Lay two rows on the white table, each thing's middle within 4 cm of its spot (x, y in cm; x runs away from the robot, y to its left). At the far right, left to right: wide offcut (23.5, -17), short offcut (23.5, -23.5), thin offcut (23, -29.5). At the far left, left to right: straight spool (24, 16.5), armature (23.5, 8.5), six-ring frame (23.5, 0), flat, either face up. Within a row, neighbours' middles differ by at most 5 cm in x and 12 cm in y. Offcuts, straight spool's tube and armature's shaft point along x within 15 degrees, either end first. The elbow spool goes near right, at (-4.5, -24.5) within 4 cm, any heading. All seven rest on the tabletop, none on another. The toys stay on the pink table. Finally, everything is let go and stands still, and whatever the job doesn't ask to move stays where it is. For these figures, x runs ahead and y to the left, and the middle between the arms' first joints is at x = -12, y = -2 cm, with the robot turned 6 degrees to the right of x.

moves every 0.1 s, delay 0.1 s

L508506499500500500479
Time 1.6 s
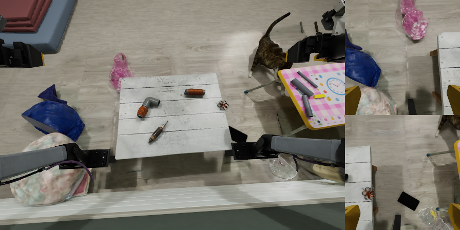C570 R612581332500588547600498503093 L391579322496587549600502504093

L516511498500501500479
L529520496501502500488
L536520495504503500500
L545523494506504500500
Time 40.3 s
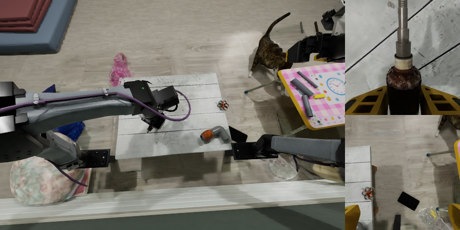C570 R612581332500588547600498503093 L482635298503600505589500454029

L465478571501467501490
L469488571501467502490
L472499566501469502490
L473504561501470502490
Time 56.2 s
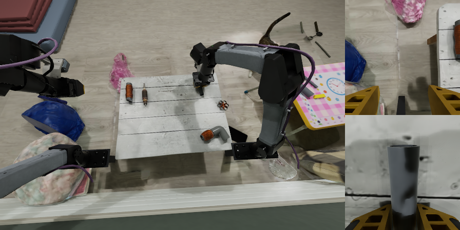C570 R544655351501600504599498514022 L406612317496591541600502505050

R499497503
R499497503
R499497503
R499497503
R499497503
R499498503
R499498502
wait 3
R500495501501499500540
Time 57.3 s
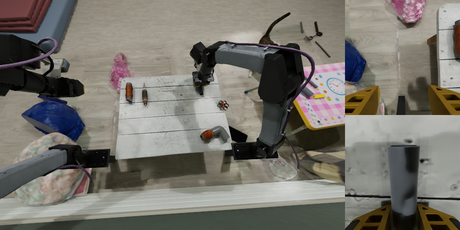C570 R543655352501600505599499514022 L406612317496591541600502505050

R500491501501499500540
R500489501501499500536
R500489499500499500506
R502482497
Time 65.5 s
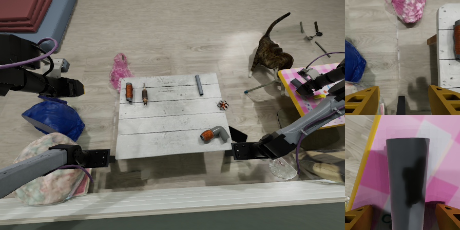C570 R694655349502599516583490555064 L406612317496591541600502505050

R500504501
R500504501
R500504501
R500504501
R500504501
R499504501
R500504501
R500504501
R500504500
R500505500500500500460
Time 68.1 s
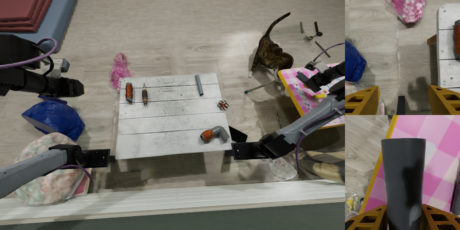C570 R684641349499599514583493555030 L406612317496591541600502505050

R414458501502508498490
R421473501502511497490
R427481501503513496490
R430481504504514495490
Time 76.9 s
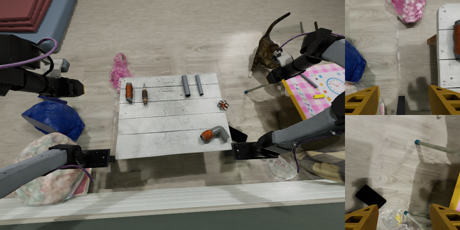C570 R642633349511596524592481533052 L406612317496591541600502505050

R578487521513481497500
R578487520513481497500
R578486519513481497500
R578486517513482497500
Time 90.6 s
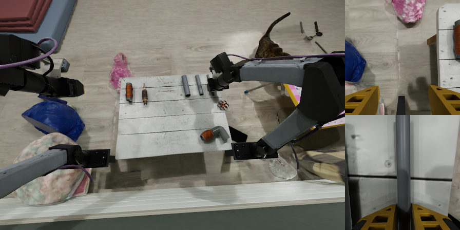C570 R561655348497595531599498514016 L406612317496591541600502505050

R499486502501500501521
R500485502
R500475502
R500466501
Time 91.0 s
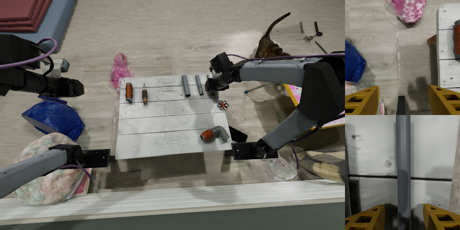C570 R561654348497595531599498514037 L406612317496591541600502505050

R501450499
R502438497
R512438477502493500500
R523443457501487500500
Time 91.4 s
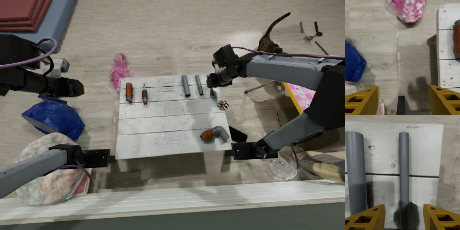C570 R561640349495593536599500514037 L406612317496591541600502505050

R533464437500480499500
R537485425498476498500
R533503429497476497500
R528507439497477498500
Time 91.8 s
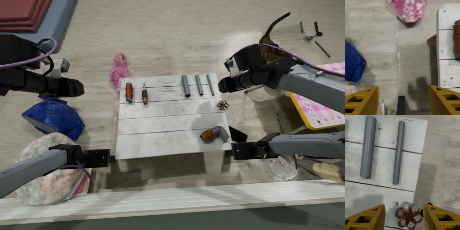C570 R569630332490591540596498528037 L406612317496591541600502505050

R520505455497481499500
R515504464497485500500
R510504472496489500500
R508505475496492500500
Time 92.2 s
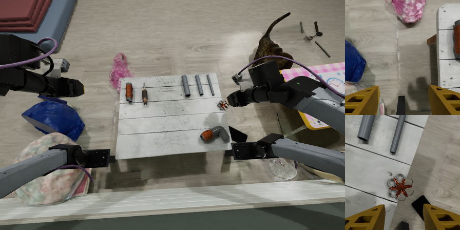C570 R576631319485591540591496542037 L406612317496591541600502505050

R506504482496494500500
R504503487496495501500
R502502490496496501500
R501502491496496501500
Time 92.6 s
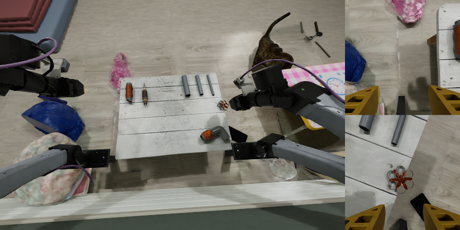C570 R577631316484591539589496544037 L406612317496591541600502505050

R501502491496497501500
R501502491496497501500
R501502491496497501500
R501502491496497501500
R501501491496497501500
R501501492496497500500
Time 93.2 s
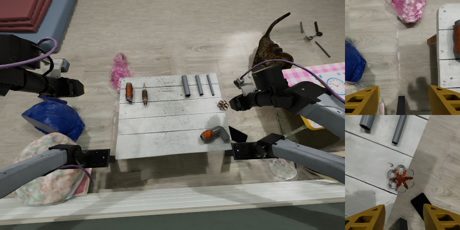C570 R577631316484591537589497546037 L406612317496591541600502505050

R501501494498498500500
R501500496
R500500497
R500500497
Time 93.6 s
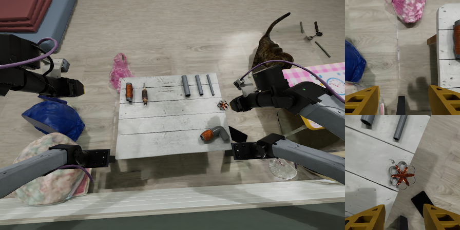C570 R578632315483592536589498546037 L406612317496591541600502505050

R500500498
R500500498
R500500497
R500500498
R500500498
R500500498
R500500498
R500500498
R500500498
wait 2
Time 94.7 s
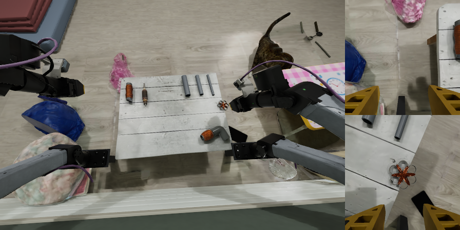C570 R577632314483592535588498547037 L406612317496591541600502505050

hold
hold
hold
R498509502500499500540
R496519504500499500540
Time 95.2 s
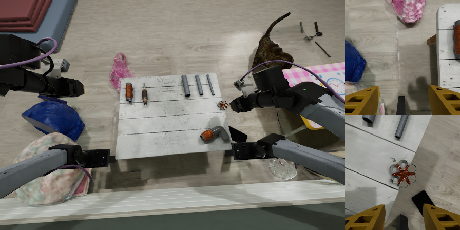C570 R578632314483592535588498547056 L406612317496591541600502505050

R493530507500498500535
R489536513501498501514
R486532518504498502507
R486527520506498503500
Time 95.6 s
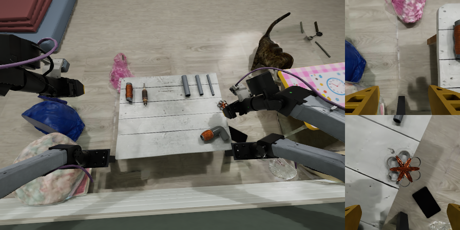C570 R578644313486595529588499548090 L406612317496591541600502505050

R486520521507499504500
R486517521507499504500
R487515519506499503500
R488513517506499503500
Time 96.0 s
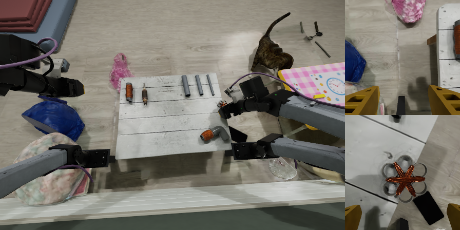C570 R577650316485594531588499548090 L406612317496591541600502505050

R490511514505499503500
R490510513505499502500
R491509511504499502500
R492509510504499502500
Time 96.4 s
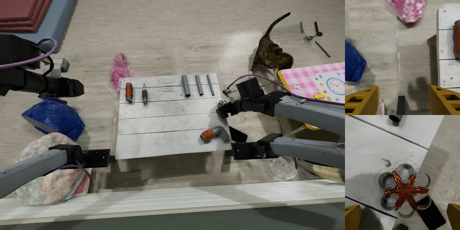C570 R575654318484593532588499548090 L406612317496591541600502505050

R492508509503499502500
R492507508503499501500
R493504508503499501500
R494501507503499501500
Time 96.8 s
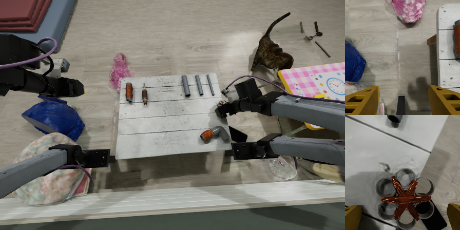C570 R575655318483593533588499548090 L406612317496591541600502505050

R494501505
R494501505
R495501505
R495501505
R494501505
R494501505
R494501505
R494501505
R494501505
R495501505
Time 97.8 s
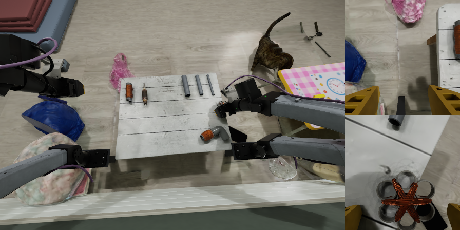C570 R574655319483593534587499549090 L406612317496591541600502505050

R497501504
R499501502
hold
hold
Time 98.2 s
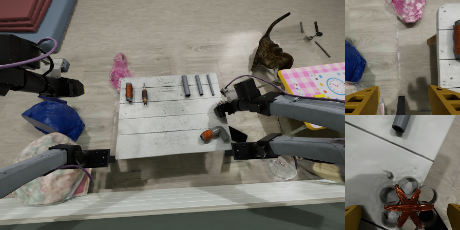C570 R573655320482592535587499549090 L406612317496591541600502505050

hold
R501500501500501500460
R501499501500501500460
R501499500500501499460
R501499500500501499460
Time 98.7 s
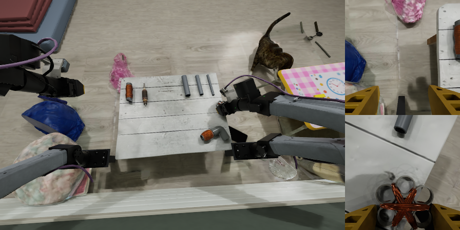C570 R573655320481592534587499549055 L406612317496591541600502505050

R501499500500501499460
R502499500500501499460
R502489501
R502480501
R502463501
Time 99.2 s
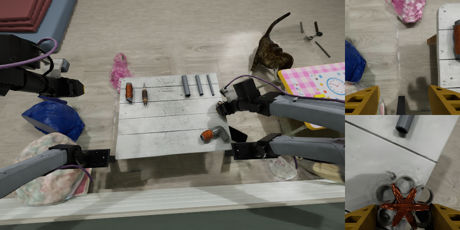C570 R573655319481592534587499550055 L406612317496591541600502505050

R501447502
R488435506
R478434504499499499490
R459450505497498498490
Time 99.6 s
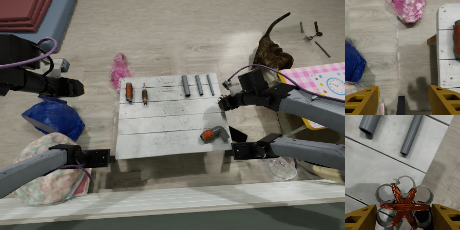C570 R567637323478590538585499552055 L406612317496591541600502505050

R449467508495498497490
R440489510494499495490
R438496514495500495490
R435495519498500497490
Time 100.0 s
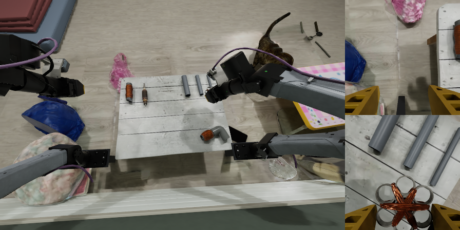C570 R548630326476591533580500560055 L406612317496591541600502505050

R433492523500500499490
R432491524501500499490
R432492523500499498490
R433494522500498498490
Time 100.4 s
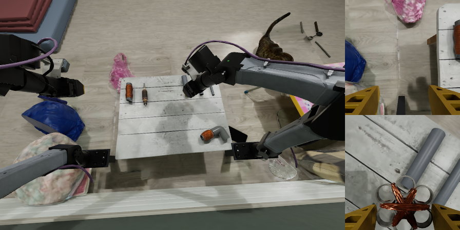C570 R519630334473591531576500565055 L406612317496591541600502505050

R434497521499498497490
R440505518499498496490
R444512516498498495490
R461525511497499494490
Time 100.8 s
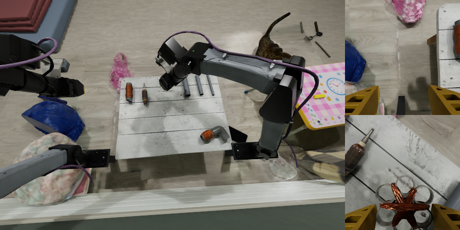C570 R493630342469590531571501570055 L406612317496591541600502505050

R473534508497500494490
R492539503497502494490
R500537502498502495490
R503529501499503497490
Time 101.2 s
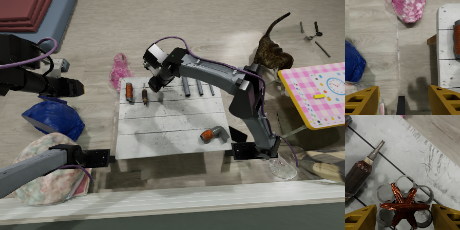C570 R486642344472592527570500572055 L406612317496591541600502505050

R501527502
R500527503
R500526504
R500524504
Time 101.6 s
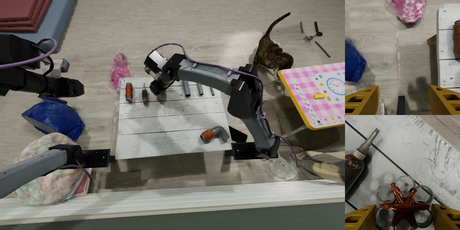C570 R486648343473592527570500572055 L406612317496591541600502505050

R500522504
R500519504
R501517504
R501513503
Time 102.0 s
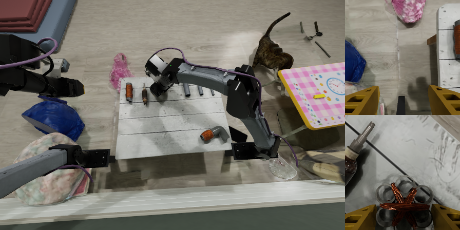C570 R486651343473592527570500572055 L406612317496591541600502505050

R502509503
R502507503
R503507502
R503507502
R502507502
R503507502
R503507503
R503507502
R503507502
R503507502
R503507502
R503507502
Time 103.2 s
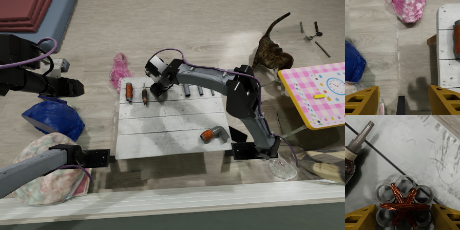C570 R486652344472592527570500572055 L406612317496591541600502505050

R502507502
R502507502
R502506501
R501502501
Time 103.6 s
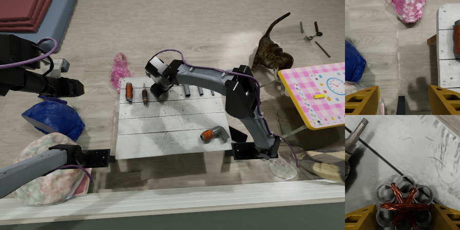C570 R486654344474592528571499570055 L406612317496591541600502505050

hold
hold
R500494501501500500526
R500489501501500500526
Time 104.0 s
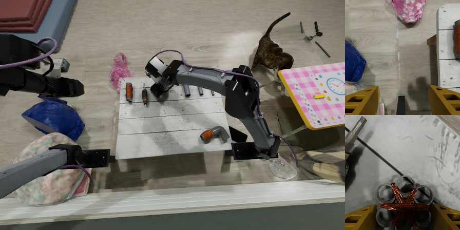C570 R486654344474592528571499570057 L406612317496591541600502505050

R500487501500500500523
R500486500
R500477500
R500467500
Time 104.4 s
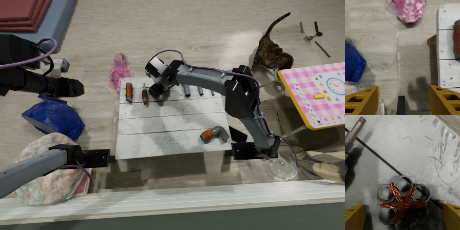C570 R486653344474592528571499570079 L406612317496591541600502505050

R502451500
R505441499
R523435497500502499500
R541430496499504499500
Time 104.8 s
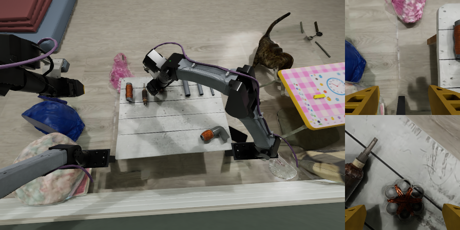C570 R485643345473592529571499570079 L406612317496591541600502505050

R565434495499510498500
R580435497500514500500
R591447501501518501500
R592458504502520502500
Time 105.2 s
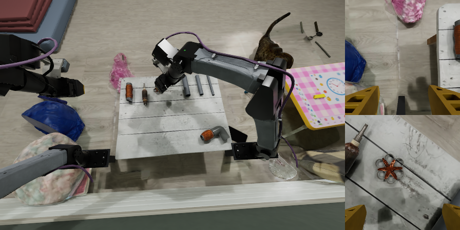C570 R505630341479593529578498563079 L406612317496591541600502505050

R586467505503520503500
R581469505505519504500
R579468505506518505500
R580467505506518505500
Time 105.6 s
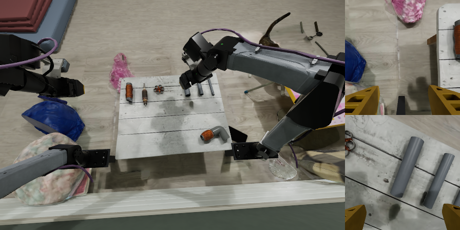C570 R533627341487594531589497546079 L406612317496591541600502505050

R580467505506518504500
R580469504506518504500
R577473501505517503500
R575476498504515502500
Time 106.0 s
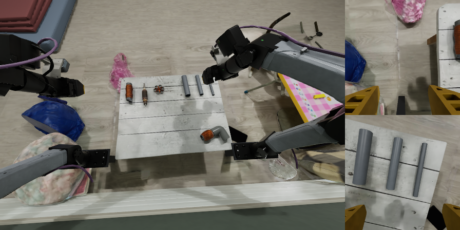C570 R559621342492593537596498526079 L406612317496591541600502505050

R564479496503510501500
R556482493502506500500
R543486490
R534488488
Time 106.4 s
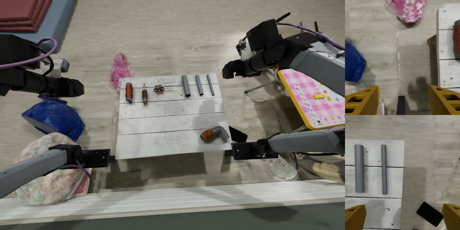C570 R578617345498591542599498511079 L406612317496591541600502505050

R523490487498496501500
R517490486498496501500
R510491486498495501500
R506491486499495501500
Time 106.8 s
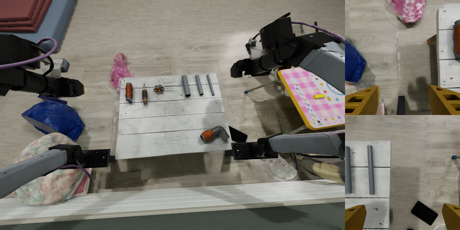C570 R584616345498591542599497511079 L406612317496591541600502505050

R504492486499496501500
R504492486499497501500
R503491487499497502500
R503491487499497502500
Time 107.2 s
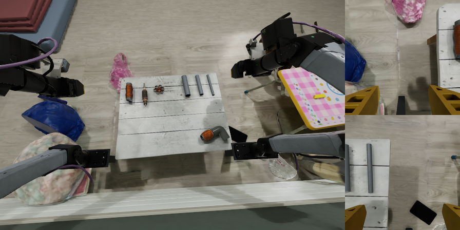C570 R584616344498591541599497512079 L406612317496591541600502505050

R503491488499497502500
R504491488499497501500
R504491488499497501500
R504491488
R504491488
R504491488
R504491488
R503491490
